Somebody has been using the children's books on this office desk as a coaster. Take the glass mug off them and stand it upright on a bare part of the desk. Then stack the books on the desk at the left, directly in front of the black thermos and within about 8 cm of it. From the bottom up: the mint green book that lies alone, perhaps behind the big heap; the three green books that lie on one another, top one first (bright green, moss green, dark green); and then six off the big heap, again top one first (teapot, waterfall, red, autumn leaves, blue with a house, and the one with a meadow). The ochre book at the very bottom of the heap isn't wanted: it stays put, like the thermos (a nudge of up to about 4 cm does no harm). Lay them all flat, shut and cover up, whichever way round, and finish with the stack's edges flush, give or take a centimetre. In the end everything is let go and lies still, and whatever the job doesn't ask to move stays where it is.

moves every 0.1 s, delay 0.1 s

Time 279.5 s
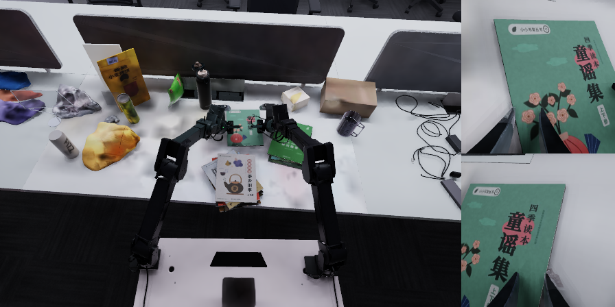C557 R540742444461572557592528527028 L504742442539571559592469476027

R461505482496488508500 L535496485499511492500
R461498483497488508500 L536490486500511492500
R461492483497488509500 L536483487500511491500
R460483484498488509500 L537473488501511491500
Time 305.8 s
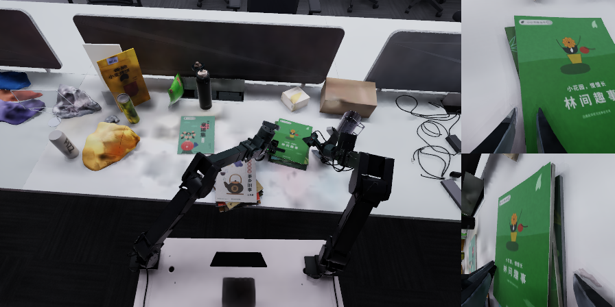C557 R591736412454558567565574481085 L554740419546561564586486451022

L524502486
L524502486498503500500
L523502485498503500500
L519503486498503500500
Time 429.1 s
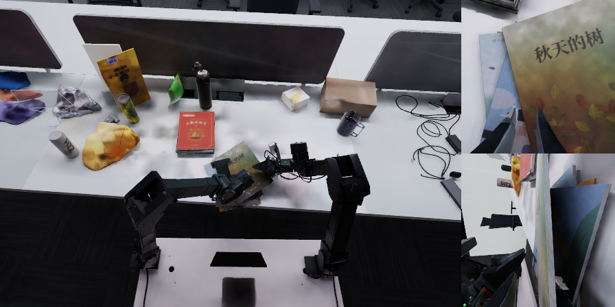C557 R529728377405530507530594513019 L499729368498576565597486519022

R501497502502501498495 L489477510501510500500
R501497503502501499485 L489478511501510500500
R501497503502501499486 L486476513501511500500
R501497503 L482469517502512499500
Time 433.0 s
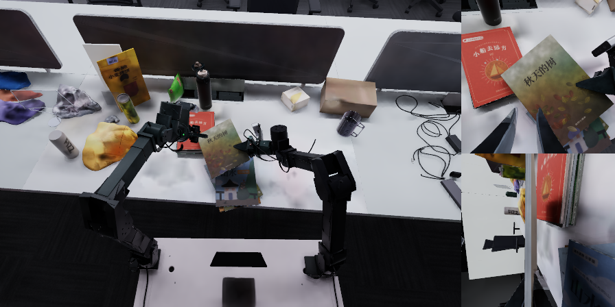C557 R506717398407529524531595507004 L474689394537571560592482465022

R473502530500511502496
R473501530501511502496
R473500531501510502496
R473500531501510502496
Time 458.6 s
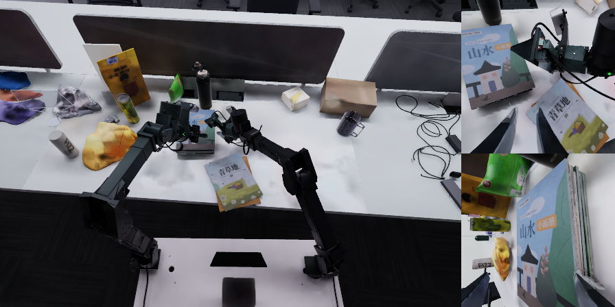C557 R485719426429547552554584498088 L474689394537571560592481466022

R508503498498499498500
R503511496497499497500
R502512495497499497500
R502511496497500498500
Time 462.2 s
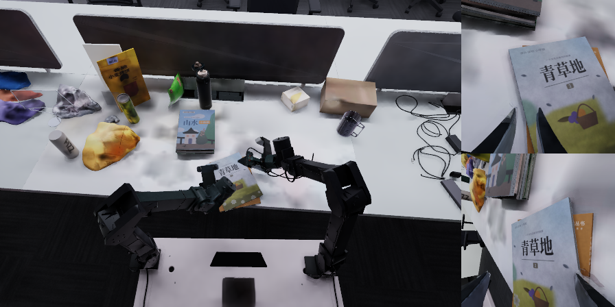C557 R521729381423558527564574522088 L490731361500567574598486513022

R510504486500496500500 L500513492502493501500
R506501491 L498507496501495501500
R504502491500497500500 L497506497501496501500
R504502491 L498506496501496502500
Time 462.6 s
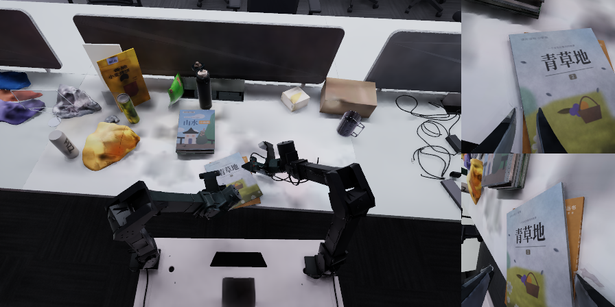C557 R524731378423559525564573525088 L491734359497567575597485518022

R505503491 L498508495501496502500
R505503492499498501500 L497507496502496502500
R505502492500497501500 L497507496502496502500
R504501493 L497506496501497503500
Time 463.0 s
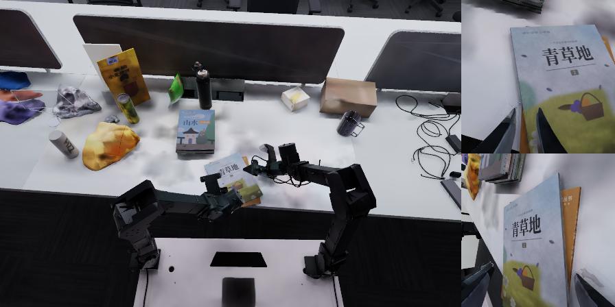C557 R525733376423559523564572526088 L492736357494566575597485521022

R503501494 L496504498501498503500
R502500495 L495503499501498503500
R501499496 L495502499501498502500
R500498497 L496501499
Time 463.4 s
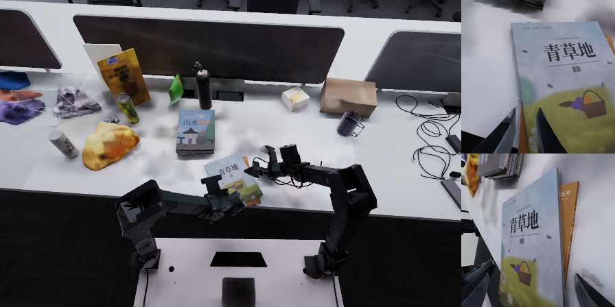C557 R526733375423560523564572527088 L492737356493566575596485522022

R500498497 L496501500
R500498497 L495501500501499503500
R500498497 L495501500501499503500
R500498499 L495501500501499503500
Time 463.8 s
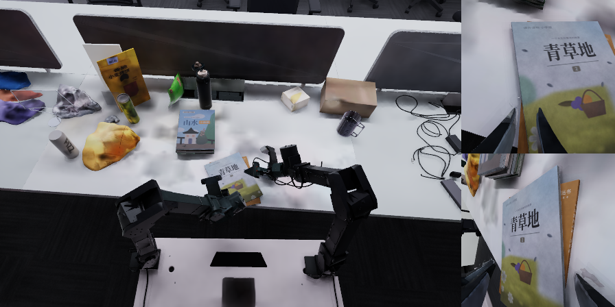C557 R526733374423559522563573527088 L492737356493566575596485522022

L496501500
L498500500
hold
hold
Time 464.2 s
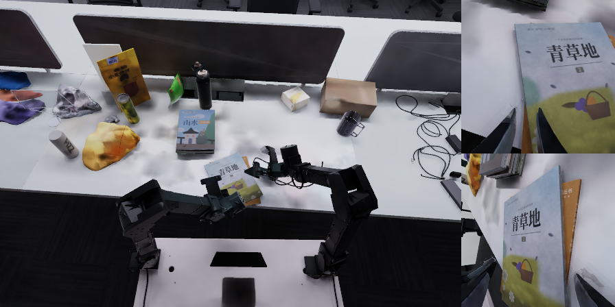C557 R526733374422559522563573527088 L491738356491566575596487523022

hold
hold
R501503500 L500503500
R501506501 L501506499
R501510501 L502508499
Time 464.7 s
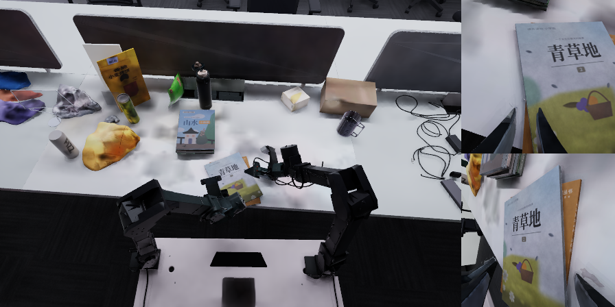C557 R526733375422558523563573527088 L491738356490566575597488523022

R501514500 L501509499
R501512499 L501508500
R500510499 L501508501
R500507500 L503505502
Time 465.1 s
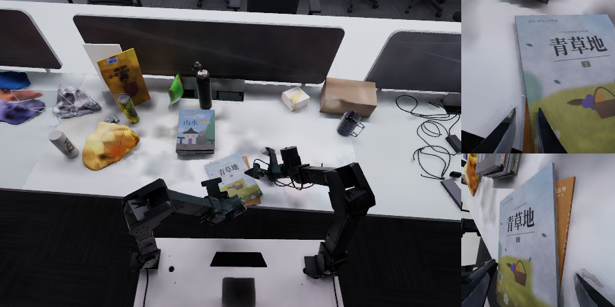C557 R526736375422558523562574527088 L491741356490565575597488523022

R501507499 L505503502
R502507498 L510503502
R502507498 L514503504
R502507499498500498500 L518503505
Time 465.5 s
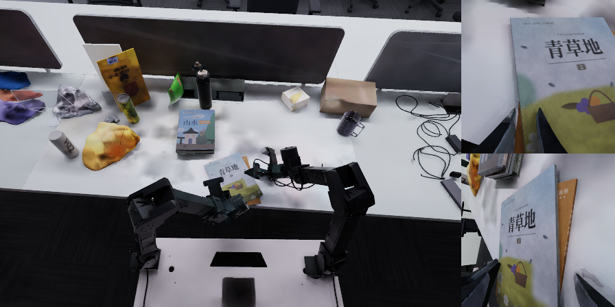C557 R526736375421557523562574528088 L494741358490564576596487523022

R502507498498500498500 L520504506
R502507498498500497500 L519504505498501498500
R502507498498501497500 L516504503498501498500
R502507498498501498500 L515504502497502498500
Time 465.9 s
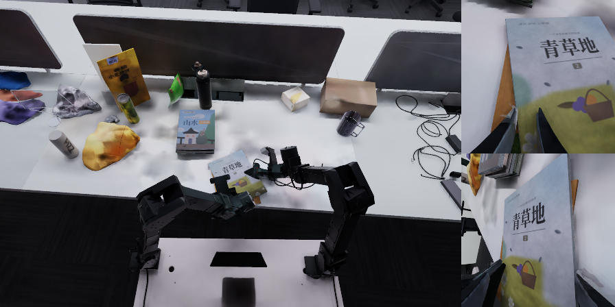C557 R526736375421557522562573529087 L498741361487563577596490524022

R502506498 L518504502497502496500
R501506497 L519504501497503495500
R500506495497500498500 L519504501497503494500
R500504494496500500500 L518504500496503493500
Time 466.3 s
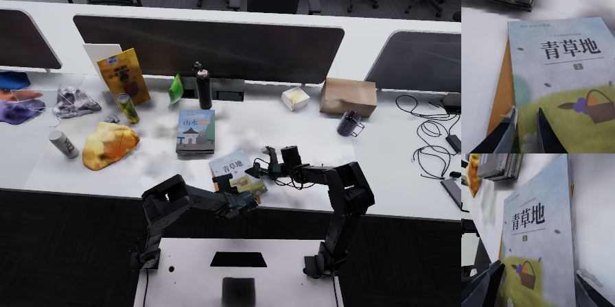C557 R527736376422558524562573529087 L499741362485561577597493525023

R500503494495499502500 L518504499496503492500
R503496495492499509500 L518504499496503492500
R505489496488499516500 L518504499496503492500
R504483496487499521500 L517504499496503493500
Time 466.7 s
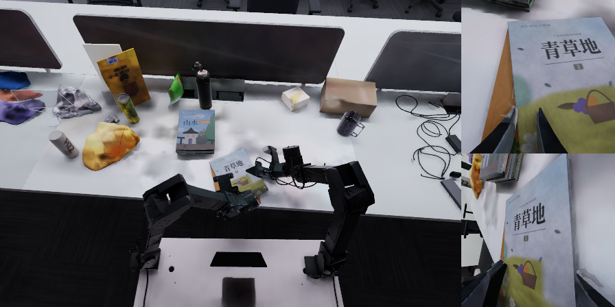C557 R529735377418553522557579524088 L501741362486562577596491525023

R500479496488498523500 L514504498497503494500
R494478495492496520500 L512504498497502495500
R489480493494495517500 L511504497497502495500
R485482490496494515500 L511505497496503496500
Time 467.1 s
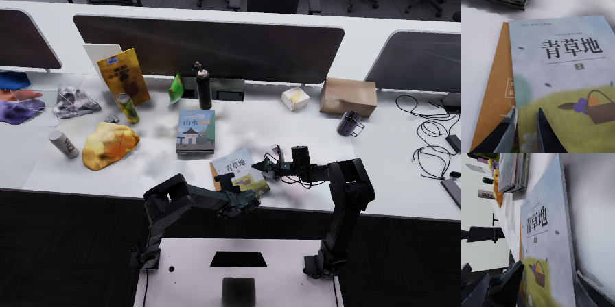C557 R531732378411540521543589513088 L502741363487562577596490525023

R482482489496493515500 L511505497496503496500
R484485490497494511500 L509505497496503496500
R488487491499494508500 L508505497496502496500
R492489493501495504479 L505503496496503497500
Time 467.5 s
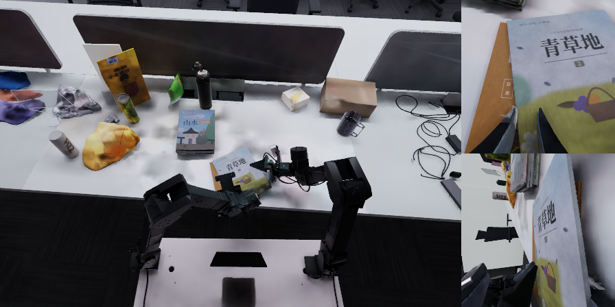C557 R528730377407532519534594508088 L503741363488562577596488524023

R494490494502495502478 L503500496496504498500
R494490495503495501460 L496488499496507498500
R496489497505495500468 L487476504496509499500
R496489499506496500481 L485474507499507501500
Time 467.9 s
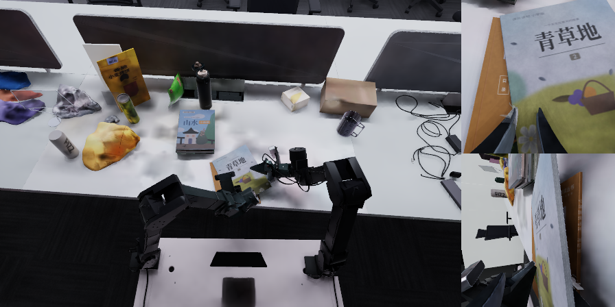C557 R527731375407534516535593508040 L503738362497567574597485517022

R497490501505497500469 L484472512501507502500
R498490502505498500473 L481472513500509502500
R498490502505498499485 L479467518500509501500
R498490502505498500500 L484476513501507502500
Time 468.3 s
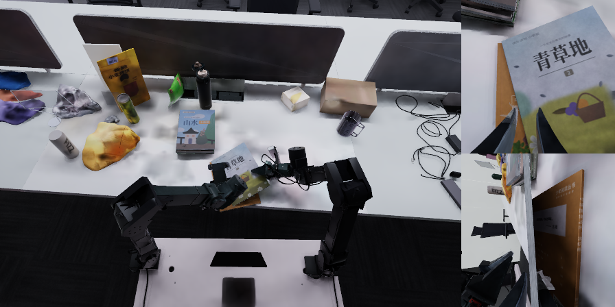C557 R527731375408536515538592510011 L497727367505568574598483508022

R498490502505498501489 L484478512500508503500
R497489502504498501489 L481476514499509503500
R498490502504499501494 L478469519500509502500
R499494502503500500495 L485478513500507502500
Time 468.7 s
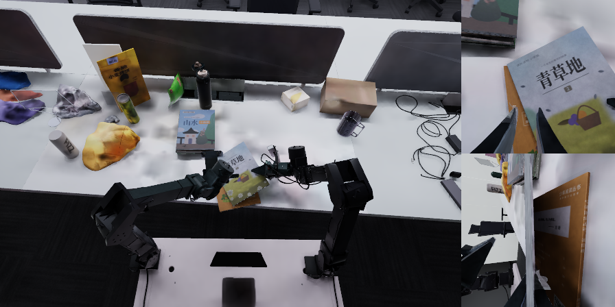C557 R527729375408536515538591514005 L492718373513568572599483498022

R500496501502500500495 L485479513499507502500
R500497501 L482477515499508502500
R500498501 L478470520500509501500
L484478513500507502500
